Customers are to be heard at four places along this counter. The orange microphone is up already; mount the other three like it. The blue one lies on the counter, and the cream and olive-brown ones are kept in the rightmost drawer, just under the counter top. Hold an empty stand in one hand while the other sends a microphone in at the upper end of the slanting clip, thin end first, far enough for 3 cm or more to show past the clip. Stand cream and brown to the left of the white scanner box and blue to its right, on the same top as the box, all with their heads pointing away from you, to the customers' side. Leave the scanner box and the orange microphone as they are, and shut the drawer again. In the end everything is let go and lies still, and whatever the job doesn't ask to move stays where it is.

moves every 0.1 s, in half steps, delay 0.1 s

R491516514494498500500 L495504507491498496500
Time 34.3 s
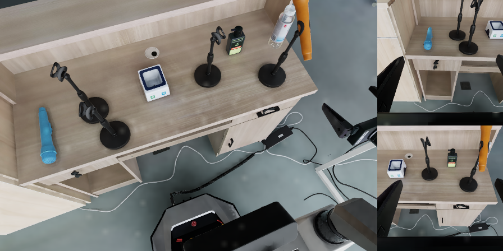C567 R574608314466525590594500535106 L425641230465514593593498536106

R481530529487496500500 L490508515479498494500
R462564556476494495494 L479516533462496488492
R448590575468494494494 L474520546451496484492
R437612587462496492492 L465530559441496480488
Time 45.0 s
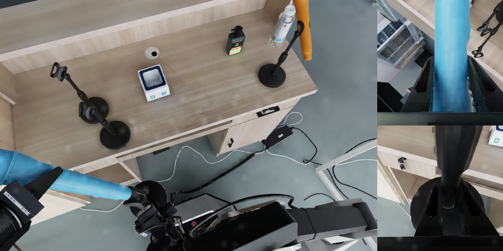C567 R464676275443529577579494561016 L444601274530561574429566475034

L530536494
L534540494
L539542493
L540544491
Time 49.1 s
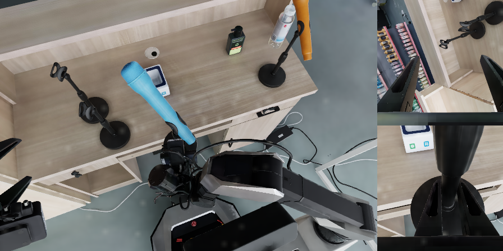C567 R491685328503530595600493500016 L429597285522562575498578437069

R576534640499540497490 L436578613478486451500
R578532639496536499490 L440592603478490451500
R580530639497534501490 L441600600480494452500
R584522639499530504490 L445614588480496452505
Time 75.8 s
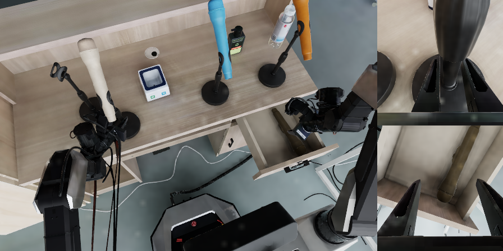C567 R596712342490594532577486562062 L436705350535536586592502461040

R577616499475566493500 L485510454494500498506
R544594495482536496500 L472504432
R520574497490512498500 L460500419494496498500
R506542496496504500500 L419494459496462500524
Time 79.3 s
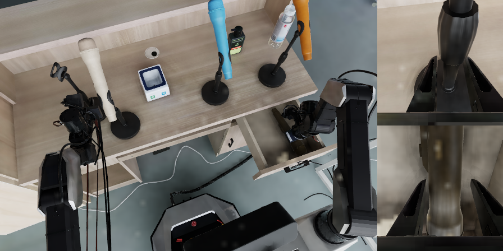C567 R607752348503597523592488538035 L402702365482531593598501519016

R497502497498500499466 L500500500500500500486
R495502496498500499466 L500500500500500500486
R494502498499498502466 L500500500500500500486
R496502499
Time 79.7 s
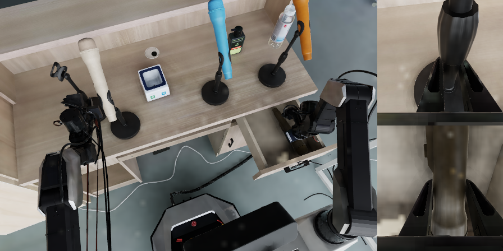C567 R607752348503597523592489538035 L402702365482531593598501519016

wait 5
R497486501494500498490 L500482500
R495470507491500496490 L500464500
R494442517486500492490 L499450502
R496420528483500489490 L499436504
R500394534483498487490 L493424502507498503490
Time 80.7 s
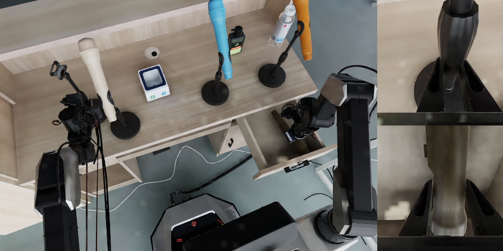C567 R605746345505600507591492540035 L402701363482536592598501519016

R504378529482498487490 L487412500511494504490
R518384486483500487490 L484410485512488502490
R529396451487500489490 L485416473510484502490
R529396434492500493490 L497424452503480499490
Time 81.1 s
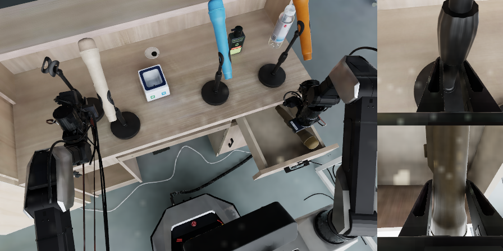C567 R607727341513599492590492543035 L400692359475535590596501526016

R528390449 L509430437500478496490
R507378505511498500490 L536438422497480492490
R485374550513494505490 L554446414493482491490
R447370561531470520490 L567456414490488492490
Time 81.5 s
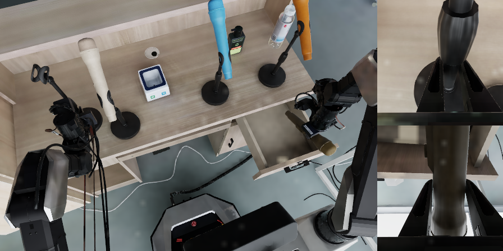C567 R608708335511599489590495544035 L405686342463544582591499542016

R418370546545446534490 L570460422489490494490
R404368522551438534490 L573462427491492496490
R402368523559436531490 L577464431492496499490
R397368519564434528490 L587462441495498502490
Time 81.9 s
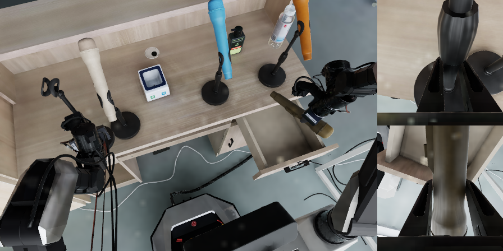C567 R589687342483597518564497577035 L419683326459554574588501548016

R397370519565434527490 L591462447496500505490
R398372515567434521490 L604462462501504509490
R398374515569436520490 L611460473504504512490
R397374508570436518490 L618464487510506512490
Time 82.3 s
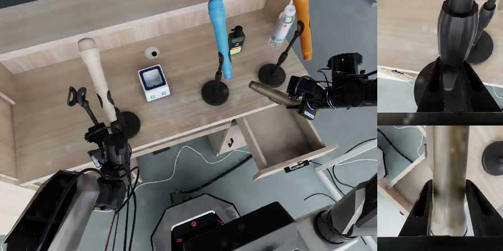C567 R568665345451578540525468591035 L437679316454553571587509549016

R399374507571438516490 L621466497515508512490
R401372503571440516490 L620470498519508507490
R402372499571442516490 L622476495518506504490
R404368498573444515490 L621480486518504503490
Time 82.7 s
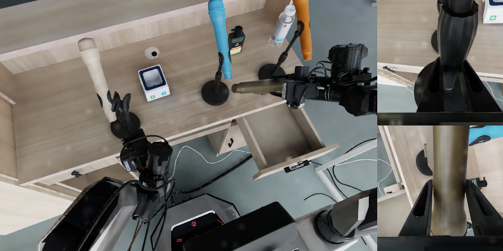C567 R547642345424550543494430571035 L459675314453544577588513546016

R406368494577446516490 L621482479520506503490
R407368491579448517490 L611486471519506501490
R409370487581448518490 L604488467518504498490
R411376486585450519490 L587486467516502497490
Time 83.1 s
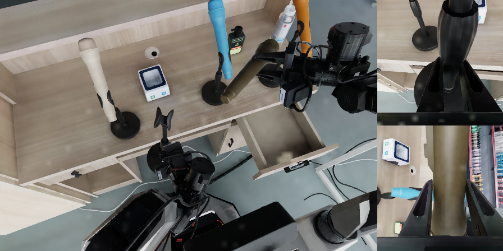C567 R529616343406519528486403518035 L480674308454534582589510545016

R411386486587452520490 L578488468514502497490
R418404486582458520490 L555490474511502498490
R423416488580462521490 L539490481510502497490
R441456482558474516490 L520488493508500497490
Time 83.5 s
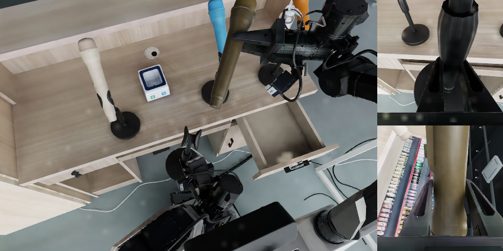C567 R513595339400496500504410457035 L493675302457529585590507543016

R455486477536486512490 L506488500
R474510467515492506490 L500486504
R484518462 L499486504
R495510474 L499486504
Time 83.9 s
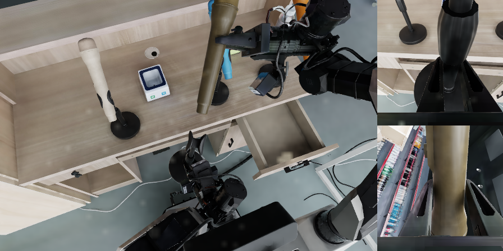C567 R506597334401492492511417445035 L494675302457529586590506543016

R500496487 L499486504
R503484497506504502490 L499488504
R503486499504504501490 L499490504
R503488497 L499494502
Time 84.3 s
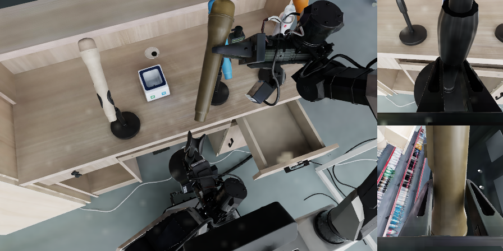C567 R506598333401493492510417445035 L493673302457528586590504544016

R503486497
R503490499
R502494501
hold
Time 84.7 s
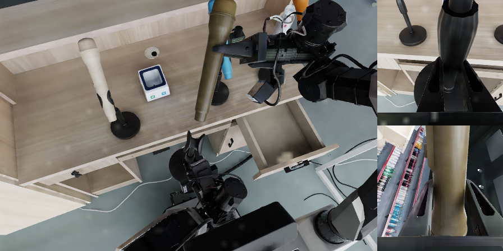C567 R506597333401492492511418444035 L493673302457528586590504544016

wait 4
R499502487502500501490
R495504473504502501490
R492508465
R492510465
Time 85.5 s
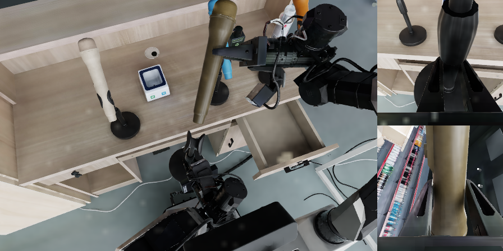C567 R506597330401492494510419443035 L493673302457528586590504544016

R494512470
R494516472
R492520469
R491524467
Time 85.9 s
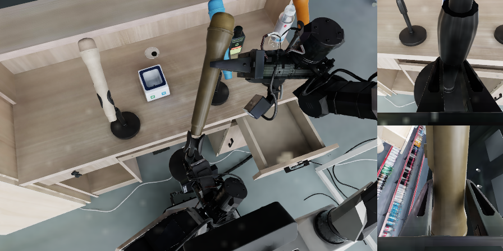C567 R505600325401492494510419442035 L493673302457528586590504544016

R489528462
R488532457
R487534455
R487534455
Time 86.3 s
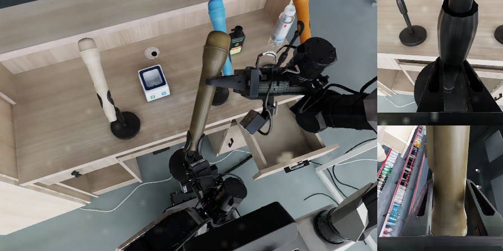C567 R503605318401491494511419442035 L493673302457528586590504544016

R487532456
R488530457
R490524464
R492522469
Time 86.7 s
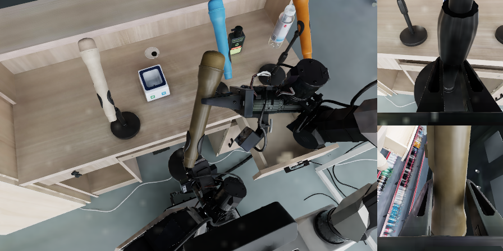C567 R501610311401491494511419442035 L493673302456528586590504544016

R494518476
R493520478
R496516483
R496512488
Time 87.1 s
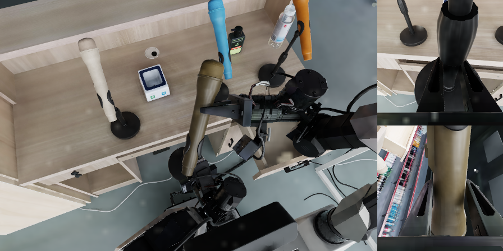C567 R500610308401490495511420441035 L493673302456528586589504545016

R497512492
R497512492
R498512495
R498512495
R498510495
R497508497
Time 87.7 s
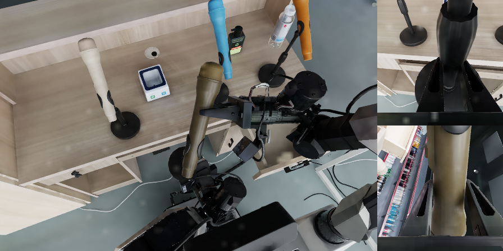C567 R500611307401490494511420441035 L493673302456528586590504544016

R499508497
R498508499
R498506499
R498506499
R498504499
R500504500
R500504500499500497529
R500504500499500497529
R499498502500500500524
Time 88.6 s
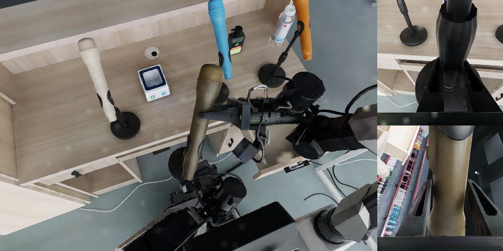C567 R500614306400494493509418444057 L493673302457528586590505544016

R502484505504502506506
R502486505
R502492505
R501494503
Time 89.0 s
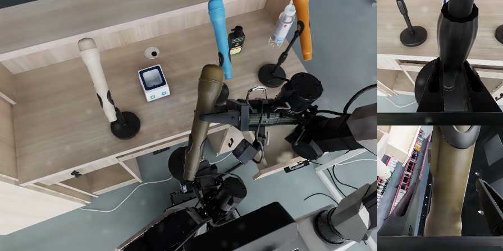C567 R500613306401492493511419442062 L493673302457528586590505544016

R525498503
R547500505
R574504509 L476508506497494501490
R588502510 L452516514497488501490
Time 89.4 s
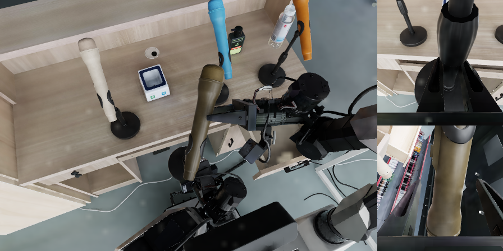C567 R507614306401492491512419443062 L493673302456528586590505544016

R596542523479508488487 L407524527497476501490
R596582534456514475487 L375530536496470500490
R594612540436520472484 L352534540494466500490
R593618542426526474490 L346534540494466500490
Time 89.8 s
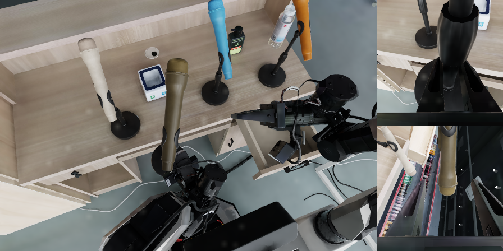C567 R524626311400503497498406466046 L472678309442530576580505559016

R594626540419534478487 L345534538496468500490
R597628537412538479491 L347534536496470500490
R601626527407544486487 L348534535494472500490
R603620526407552491491 L347532536494474500490
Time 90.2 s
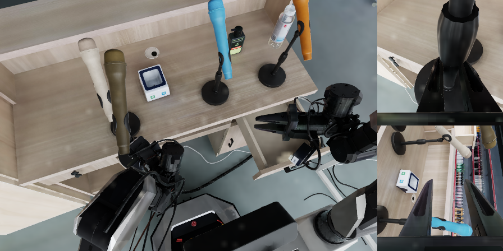C567 R542650317403520514485405527030 L443684316428533562567506574016

R606620519410558494487 L350530542494478498490
R609618518410562496491 L350530546494482498490
R612618510413566497487 L352524553496486499490
R615616507419570499491 L353520560501490498490
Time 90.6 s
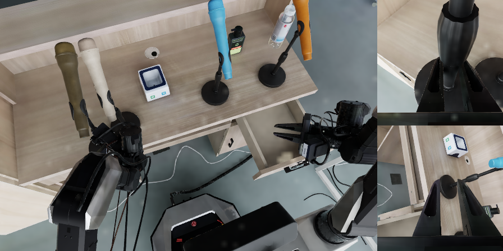C567 R562672321414538535504438578013 L415690326422536552558508581016

R618616500425570500492 L360512565506494496490
R619616491428570498500 L368504566510496495490
R621612486436570499494 L410520547510498497490
R620608483444568496500 L447538527507498498490
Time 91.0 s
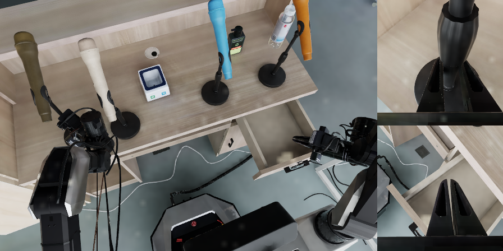C567 R585693320436560548545479587000 L390692337422536551555502583016

R620606477451568494500 L485552511
R619604472457564495500 L500548504
R620604466462562494500 L500532504
R620604466465562491500 L500522506
